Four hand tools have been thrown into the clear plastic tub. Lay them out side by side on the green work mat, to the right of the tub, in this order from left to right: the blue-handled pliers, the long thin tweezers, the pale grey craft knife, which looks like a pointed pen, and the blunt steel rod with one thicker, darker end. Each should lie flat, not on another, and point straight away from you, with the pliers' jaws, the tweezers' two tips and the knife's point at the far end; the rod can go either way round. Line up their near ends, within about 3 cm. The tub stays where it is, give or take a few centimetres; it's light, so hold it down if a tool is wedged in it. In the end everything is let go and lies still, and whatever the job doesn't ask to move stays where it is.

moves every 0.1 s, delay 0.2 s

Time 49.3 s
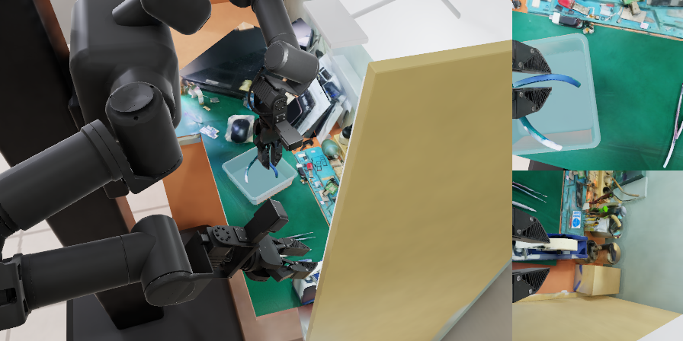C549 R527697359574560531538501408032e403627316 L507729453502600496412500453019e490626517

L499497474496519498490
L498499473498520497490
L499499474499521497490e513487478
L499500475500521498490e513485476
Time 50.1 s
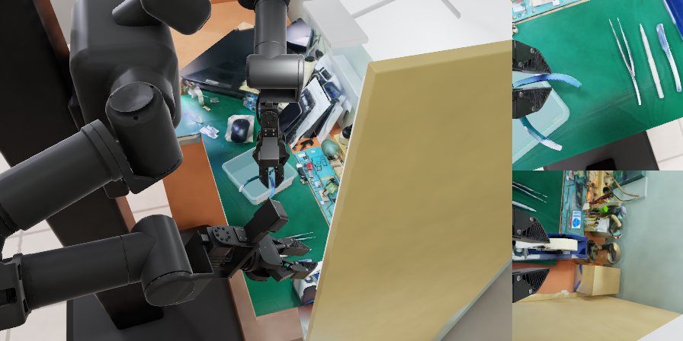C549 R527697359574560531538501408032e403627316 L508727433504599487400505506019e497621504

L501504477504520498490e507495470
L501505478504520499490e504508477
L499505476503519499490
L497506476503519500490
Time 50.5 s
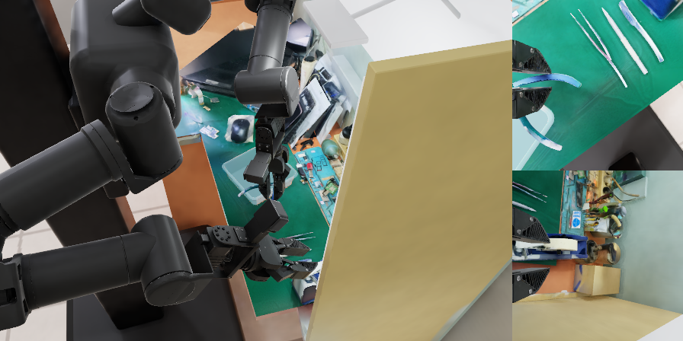C549 R527697359574560531538501408032e403627316 L509729423503600491407506535019e500619493

L494506474502519501490
L493508475502519501490
L494509475502519501490
L494519484503518502490
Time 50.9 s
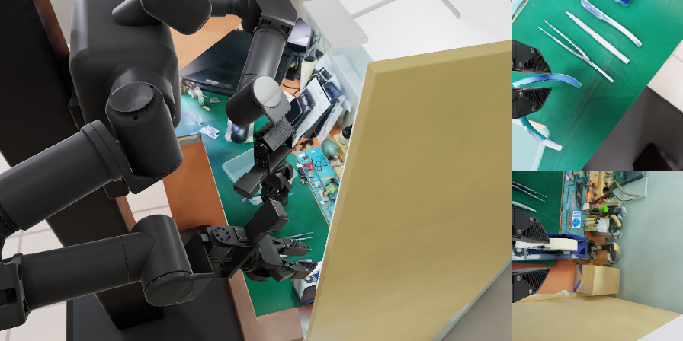C549 R527697359574560531538501408032e403627316 L510730414503600495421505561019e499632489

L495525493502514502490
L496523498502510502490
L498518501502506501490e491518499
L497515502501503501490
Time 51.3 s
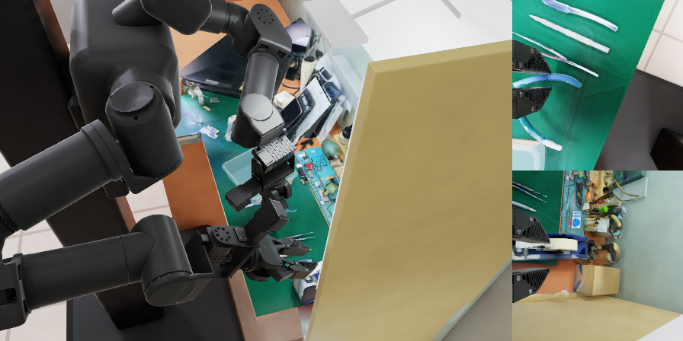C549 R527697359574560531538501408032e403627316 L509737409501600499437502578019e495646488

L498512502
L499510502500502500490
L499509502
L499507502e492513503
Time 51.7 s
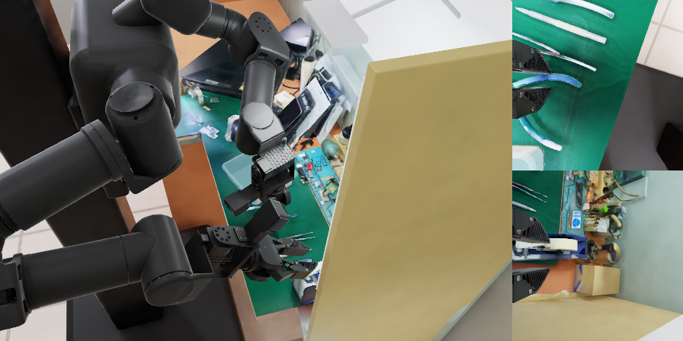C549 R527697359574560531538501408032e403627316 L508742409500600500441501581019e492651488

L499506502e490516503
L497508501
L498508501
L500505501
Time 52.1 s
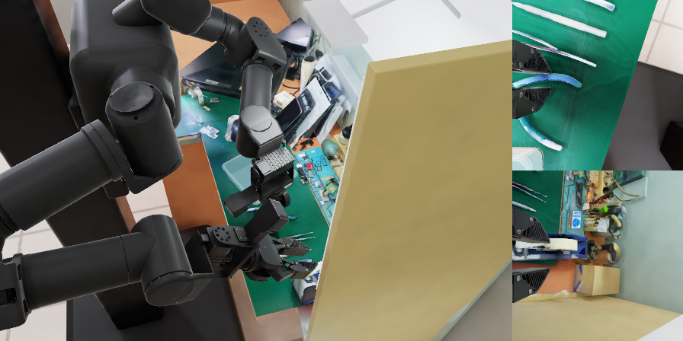C549 R527697359574560531538501408032e403627316 L508744410501600500442500581018e490654489

L499502501500500500514
L500501500500500500508e496506501
L499501500500500500506e496506500
L498501499
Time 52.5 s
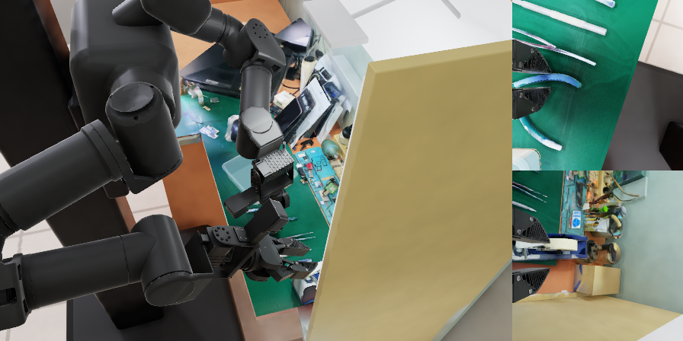C549 R527697359574560531538501408032e403627316 L508746410501600500442501581022e489656489

hold
hold
hold
hold
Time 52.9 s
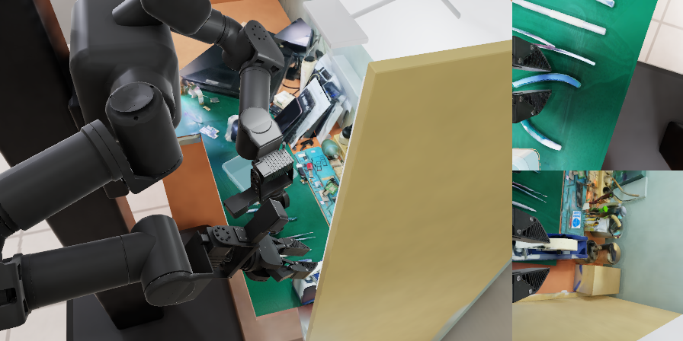C549 R527697359574560531538501408032e403627316 L508746410500600500442500581025e489656489

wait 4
L500493500
L500485500
L506469500500503500506
L512458500500506500506
L524453500500512499521
L531453501500516499518
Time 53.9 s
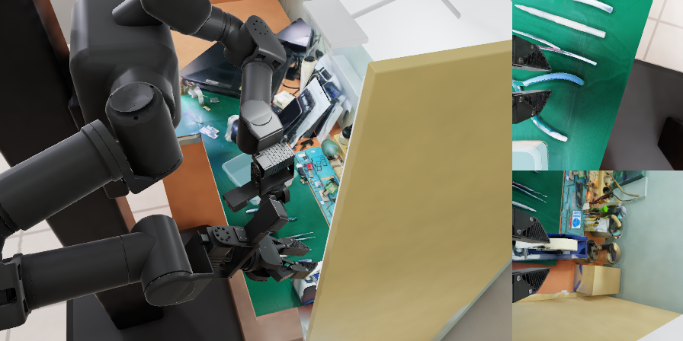C549 R527697359574560531538501408032e403627316 L508738410499600500444499583028e491653490

L537454502500517499529
L538455502499516499521
L530466501500512499520
L521476501500508499512
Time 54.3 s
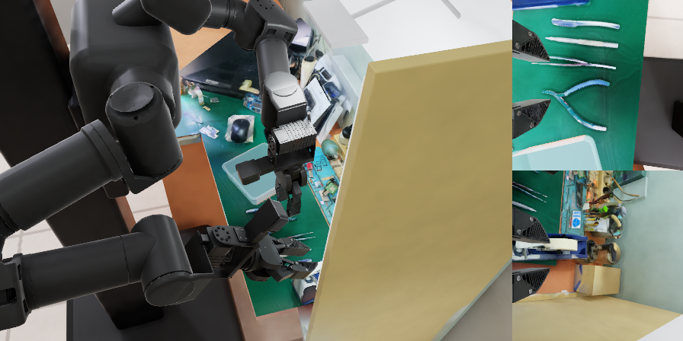C549 R527697359574560531538501408032e403627316 L519720411499600500465499594054e496641492

L509489500500504499507
L504496500
hold
hold
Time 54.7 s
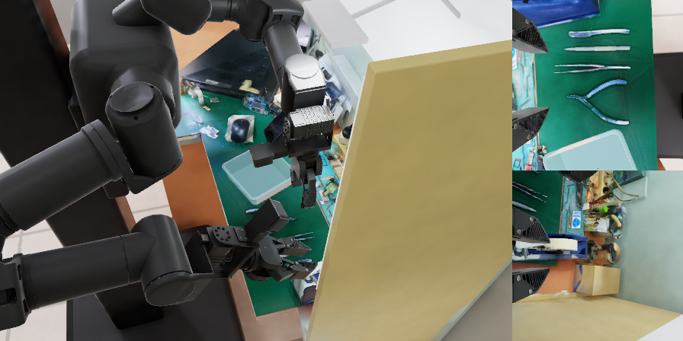C549 R527697359574560531538501408032e403627316 L526712411500600500474500597069e498635492

hold
hold
hold
hold
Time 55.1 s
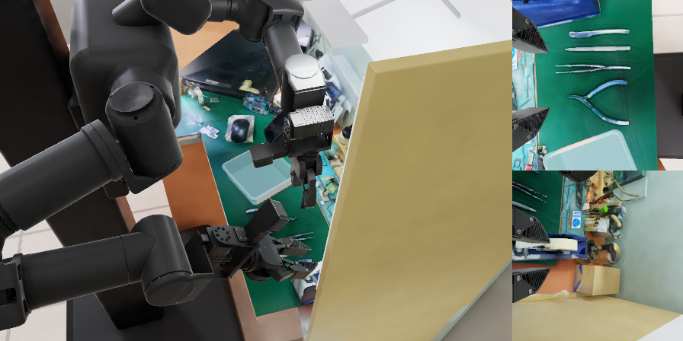C549 R527697359574560531538501408032e403627316 L526712411500600500474500597069e498635492

hold
hold
hold
hold
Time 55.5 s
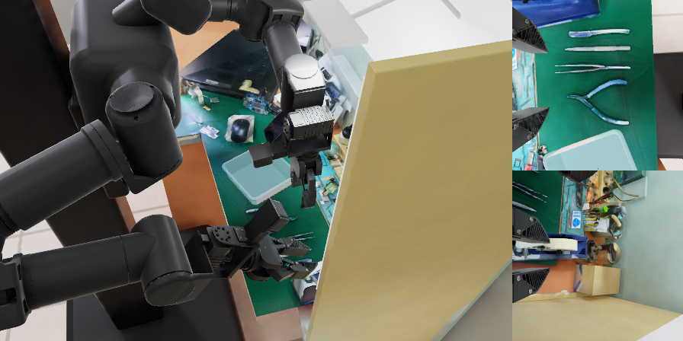C549 R527697359574560531538501408032e403627316 L526712411500600500474500597069e498634491

hold
hold
hold
